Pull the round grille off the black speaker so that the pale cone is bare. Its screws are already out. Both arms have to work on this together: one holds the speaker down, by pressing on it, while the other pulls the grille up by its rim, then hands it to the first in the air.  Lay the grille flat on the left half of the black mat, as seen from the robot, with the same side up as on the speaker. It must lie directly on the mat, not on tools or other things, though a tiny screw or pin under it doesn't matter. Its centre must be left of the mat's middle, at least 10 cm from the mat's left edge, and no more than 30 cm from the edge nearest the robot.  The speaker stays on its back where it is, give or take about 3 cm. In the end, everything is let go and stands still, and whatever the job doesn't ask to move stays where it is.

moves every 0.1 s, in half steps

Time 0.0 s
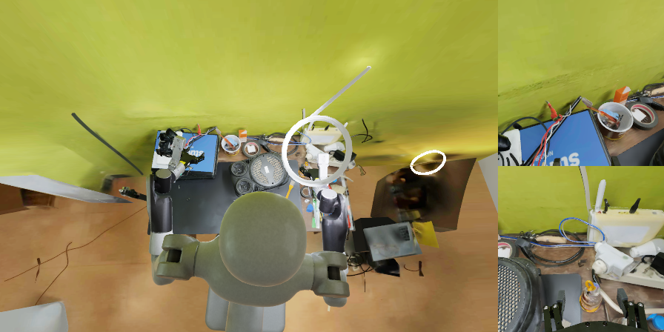C568 R579782362496559581600501504070e591772236 L444779378534557575592497461069e422769255

R493500493505490490495 L513500494498502501493
R486502485512480478495 L524498489497504502493
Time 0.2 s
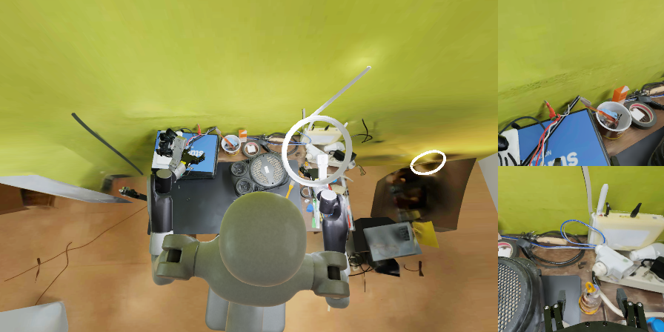C568 R578781362495556583600496508067e594771234 L446779377534558574592497460066e422769255

R477508475512476471492 L539496482496506505487
R469514467510476472495 L546494480494508506491
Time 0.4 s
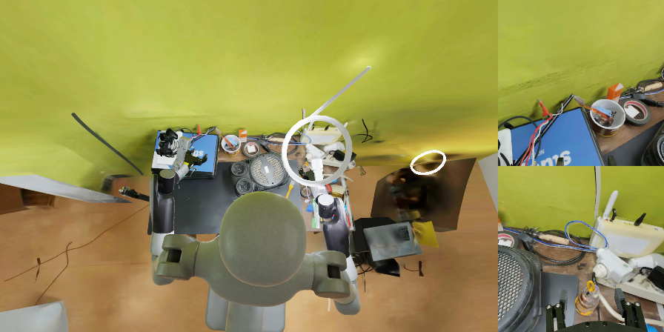C568 R576781359494552585598485516063e600767229 L450779375535560572591497458058e422769256

R466512465510476472492 L552494478494508506486
R467514464510476472495 L549494480494508506491
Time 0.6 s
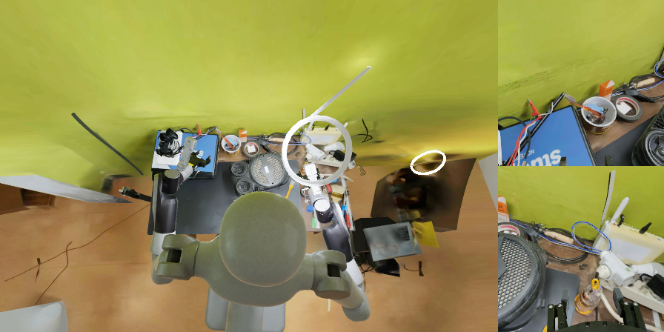C568 R573782357493549587594474522058e605762226 L455779373536562570590498456050e422769256

R467514467510476472492 L551496479495510503487
R467516467509476473495e550450482 L551496479496510505491
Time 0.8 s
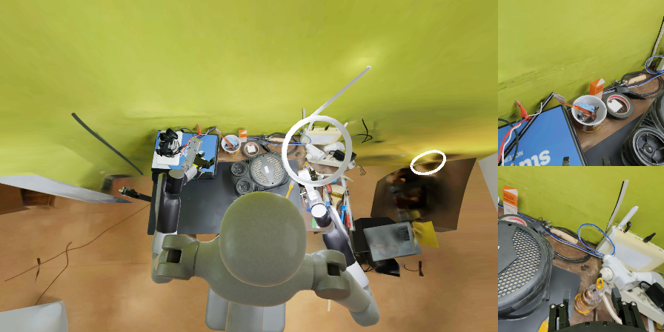C568 R570783354490546588589464529054e609758223 L460779370537564567588498453043e422769257

R467514467512476474492e547452489 L551500479494508506487
R468514468512476474494 L551500479494508506491
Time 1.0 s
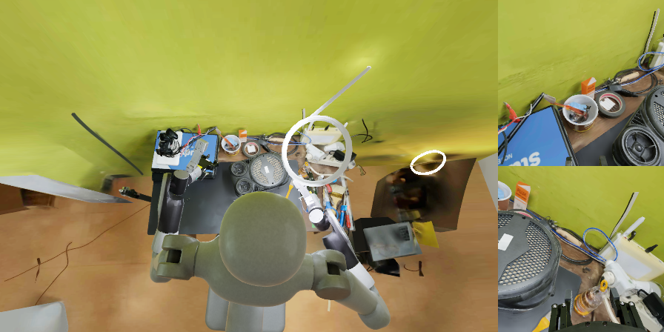C568 R567783351487543590582454534050e614753222 L466779369539565565587498450035e420768258

R465518468509476473492 L550502477493508507487e396436538
R466516470510476472495 L546506475490508511491e407436548
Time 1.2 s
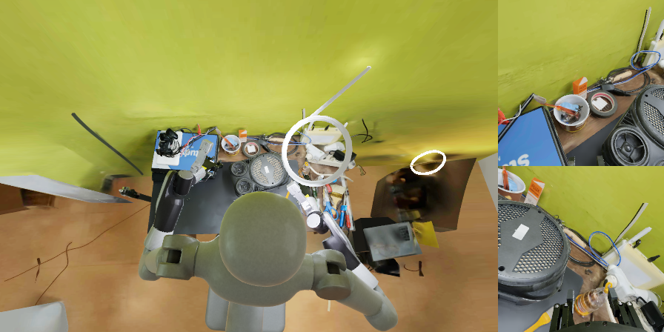C568 R563785348484540590574445538045e617750222 L470779367539567563586498449028e412763261

R466514470512476474492 L549508473490510511486e437450550
R466518470512476474494 L549508473492510510490
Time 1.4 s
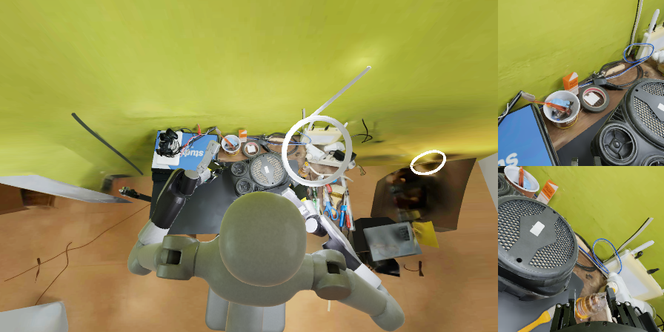C568 R560785345480537591565436541041e620747223 L475780364539571559584498446020e407759266

R467520471512476474492 L550506477495510508487
R467520474512476474495 L551508479494510506492
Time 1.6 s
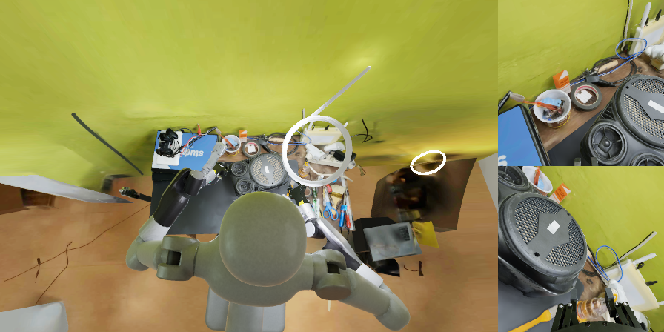C568 R556787343476535590555428543036e622745223 L481781361539573556583499444012e406758269

R466518477512476474492 L549510480494510506492e494484542
R467518478512478474495 L546512482495510508500
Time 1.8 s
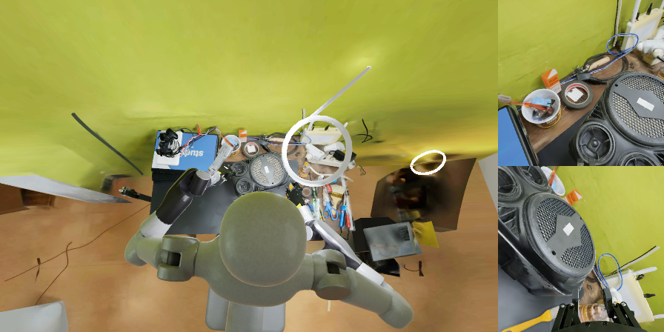C568 R553788340472534590544421543032e623743225 L486783359540575553581500441005e406757273

R466518481513478472500 L545516481494508506494
R465518482513476472500 L549516480493508504500
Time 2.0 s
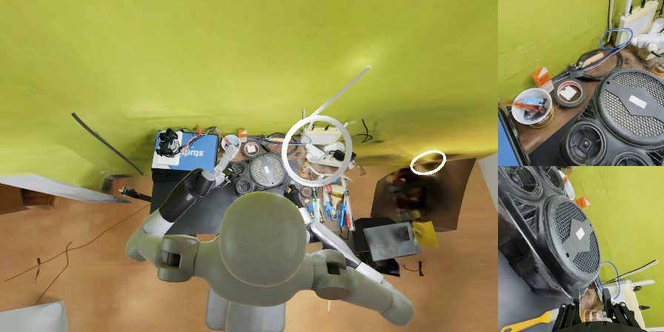C568 R549790339468532589532415542030e624743226 L490784357539577550579500439000e407757277

R463518483512476474500 L549520480493508504500e512496537
R467516486511478476500 L542520485496508505500
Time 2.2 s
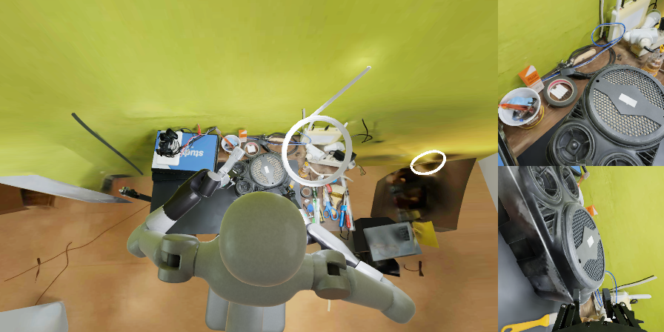C568 R546792337464532588521411541030e624743228 L495787355539579548577500437000e409757280

R478512492507486486500 L527512490498506504500
R483510496506490487500 L522512490497504502500
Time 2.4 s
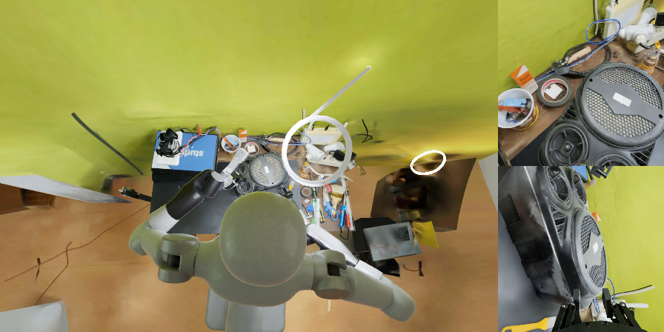C568 R544793336461531587514409539030e625743229 L497788354539580546576500435000e410757282

R481510496506490487500 L522514493497504502500e496484527
R482508497504490488500 L521514491e489476531
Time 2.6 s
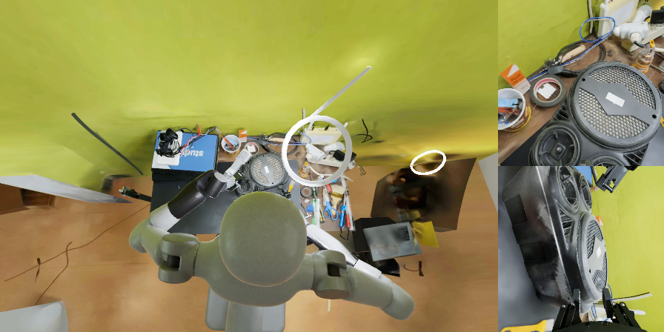C568 R542793336459531586508408538030e624744230 L500789352540580544575499434000e410756284

R486508497503492491500 L509510499500502504500
R490506499505494492500 L508510497498504504500
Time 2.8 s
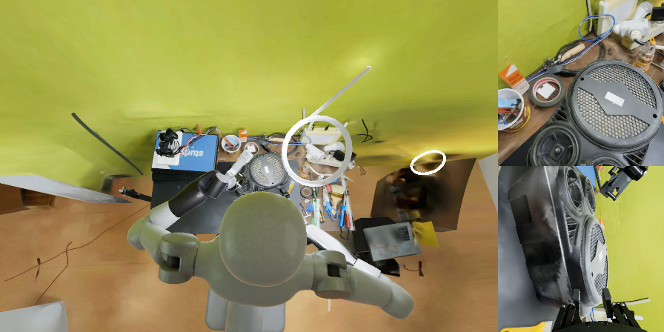C568 R541794336458531585504407536030e624744231 L501790352539581544575500433000e409754286

R489506498505492490500 L509508496e494482520
R487506499507488488500 L511508495e490476525
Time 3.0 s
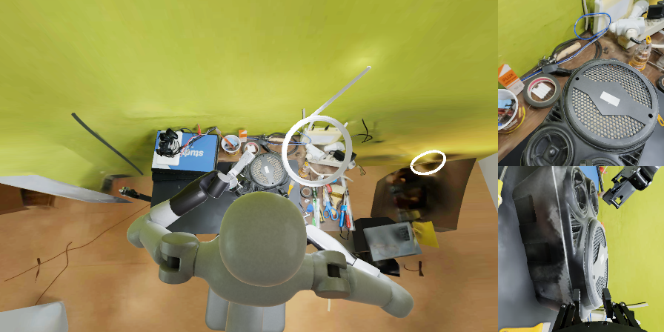C568 R540794336457531585499406534030e624744231 L503791351540581543574499433000e409753288

R490506499507488488500 L504508500499502503500
R493508500506488487500 L506510498
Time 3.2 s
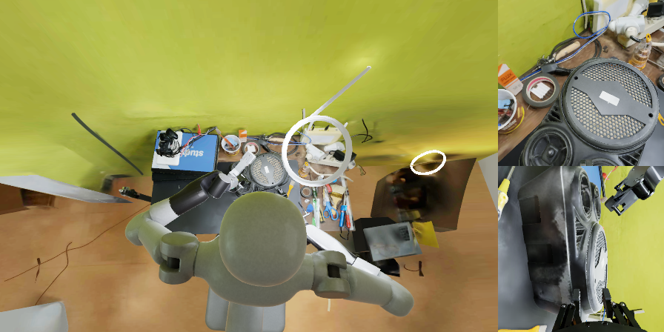C568 R539795335455531584494405532030e625744232 L503792351539582542573500432000e409752289

R494504499503492491500 L504506500
Le490478518
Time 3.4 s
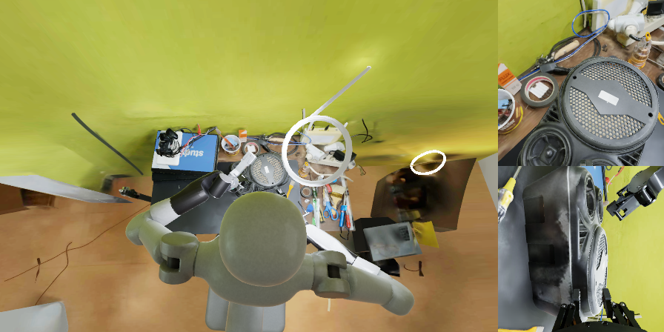C568 R538795335453531583491405531030e625744233 L504793351540582542573499432000e409751290

Le489476519
L493498507
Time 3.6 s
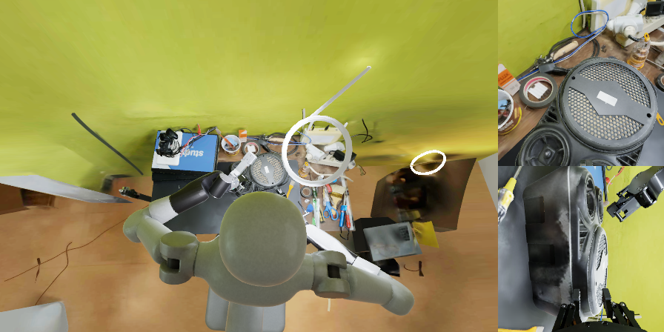C568 R538795335453531583491405531030e625744233 L504792351540582542573499432000e408749292

L497500502
hold
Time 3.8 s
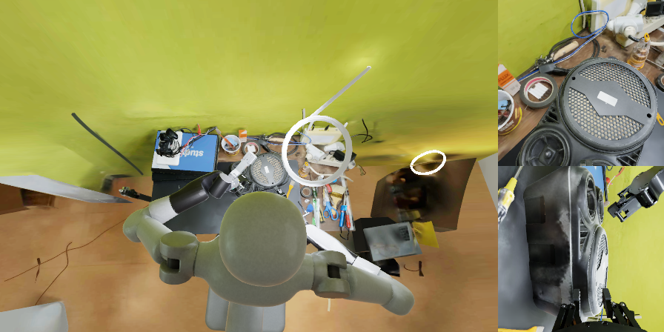C568 R538795335453531583491405531030e625744233 L504792351540582542573499432000e408749292

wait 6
R489502512 L495520510
R479502523498500501500 L492536517
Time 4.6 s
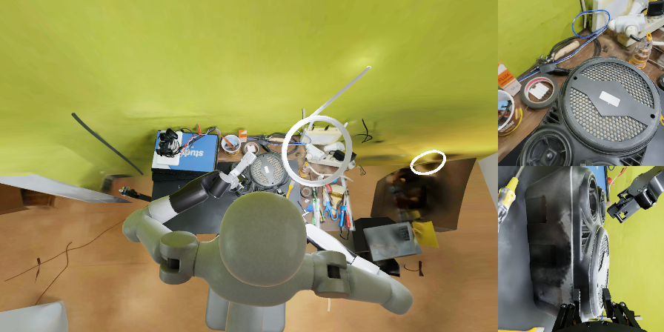C568 R537796337454532582490406531030e624745233 L503795352540581542573499432000e407749292

R481498522 L490530511
R486496516 L495518503e490480514
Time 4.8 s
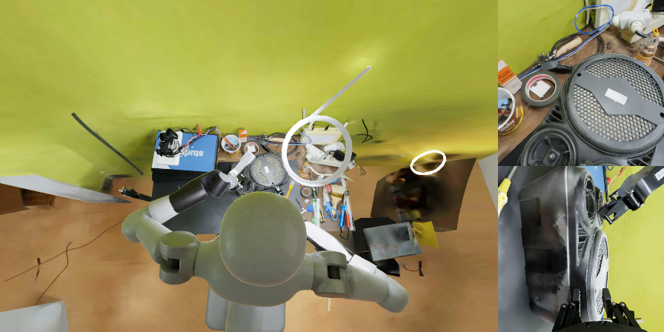C568 R536796339454532583491406531030e623748234 L503797353540582542573499432000e407748292

R493500514 L498516501e491478515
R494500513 L498512504
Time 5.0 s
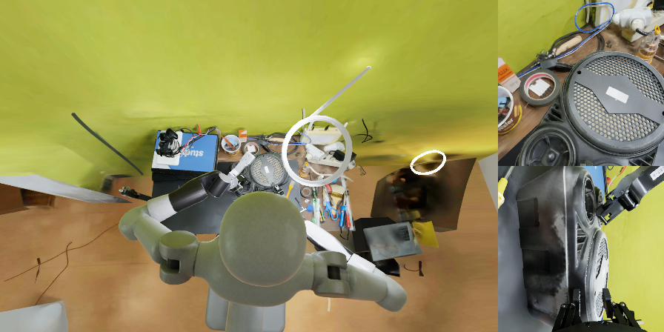C568 R535796340454532583490406531030e622749235 L502799353540582542573499432000e406746293

R495500510 L500510500
R494498506 L499510498
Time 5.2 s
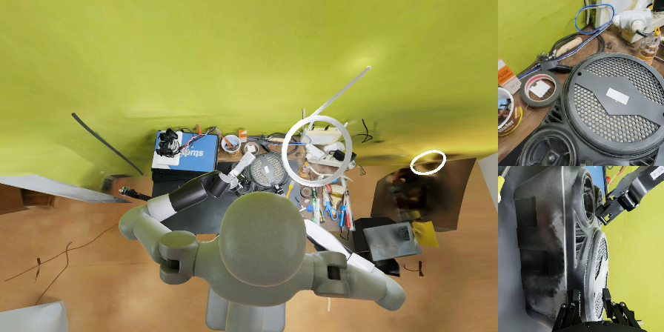C568 R535796341454532583490406531030e622749236 L503799354540581543573500432000e406746293

R495498503 L498510497e497488509
R496496505 L498510497e496484512
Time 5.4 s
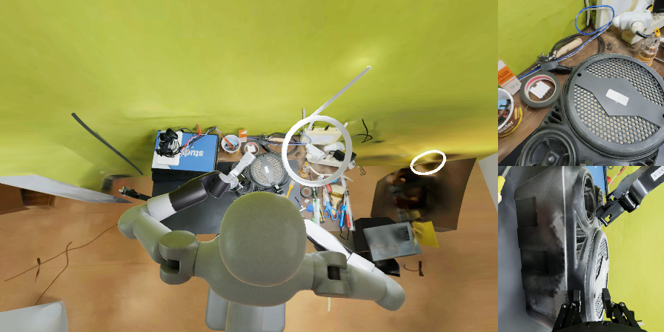C568 R535796341454532582490406532029e622749236 L503799354540581543573500432000e405745294

R496492505 L495510496
R496490505 L495510496
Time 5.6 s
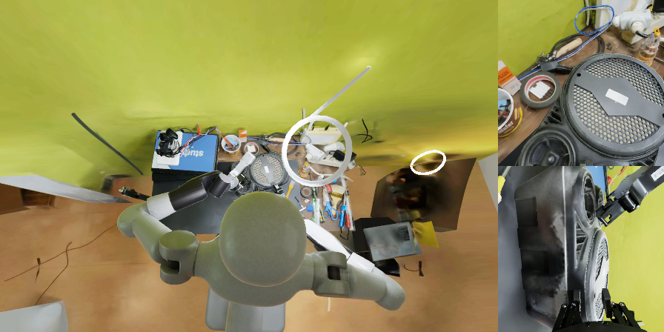C568 R535796341454533582490406532029e622749236 L503799354540581543573500432000e405744295

R496486505 L495510496
R497482507 L495510496
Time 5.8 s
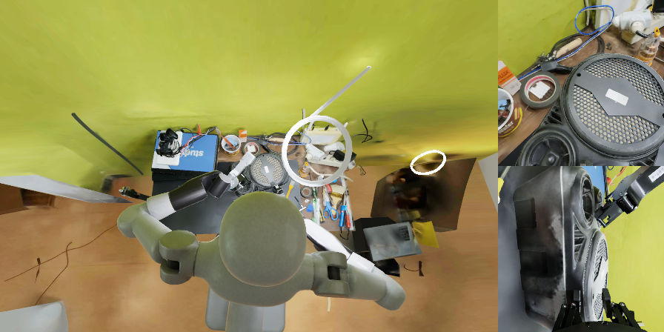C568 R534795341453533582490406532029e622749236 L503799354540581543573500432000e405744295

R497482507 L495510496
R500484507 L495510496e498488508
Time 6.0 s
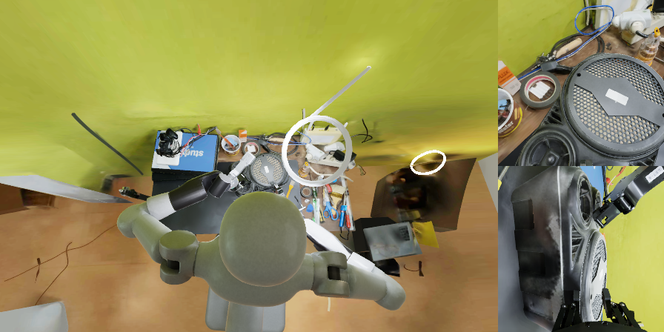C568 R534794341453533582490406532030e622749236 L503799354540581543573500432000e405743295

R500480507 L495510496e497488509
R500478507 L495510496
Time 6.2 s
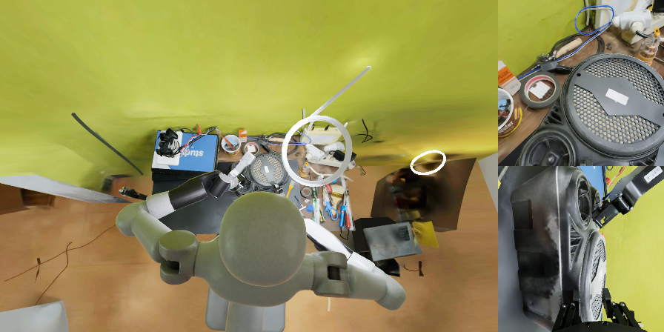C568 R534794341453533582490406533030e622749236 L503799354540581543573500432000e405742296

R500476507 L495510496
R500478507 L495510496
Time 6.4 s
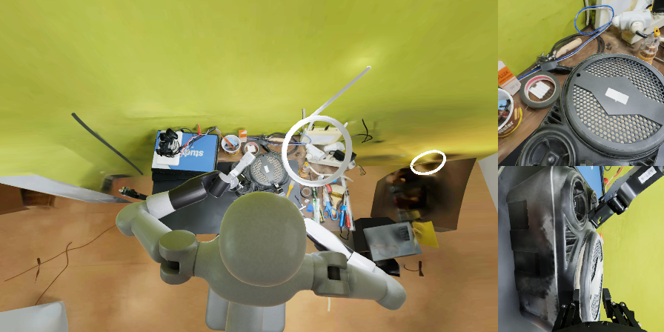C568 R534792341453533582490406532030e622749236 L503799354540581543573500432000e404742296

R500482507 L495510496
R499484506 L495510496
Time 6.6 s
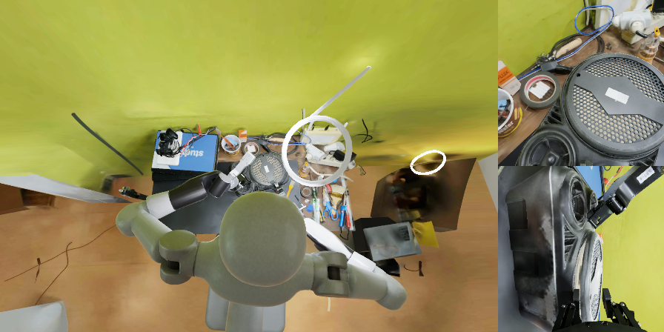C568 R534792341453533582490406533030e623749236 L503799354540581543573500432000e404742296

R499486506 L495510496
R499488506 L495510496
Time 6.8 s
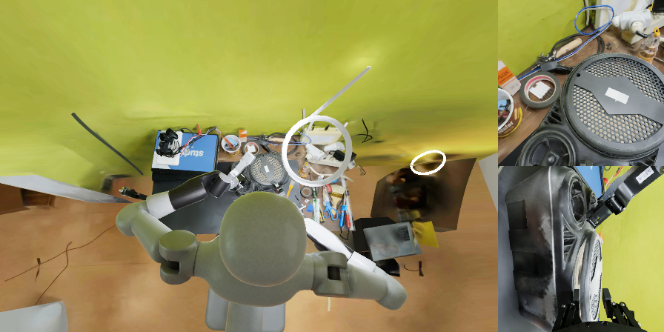C568 R534792341453533582490406533030e623748236 L503799354540581543573500432000e404742296

R499488506 L495510496
R500488504 L495510496
R500488504 L495510496
R500488504 L495510496
R500490504 L495510496
R500490504 L495510496
R500490504 L495510496
R500490504 L495510496
R500492504 L495510496
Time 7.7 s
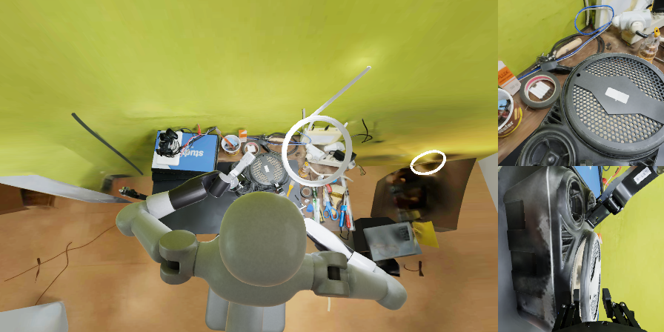C568 R534791342453533582491406532031e623748236 L503799354540581543573500432000e404742296

R500494504 L495510496
L495510496
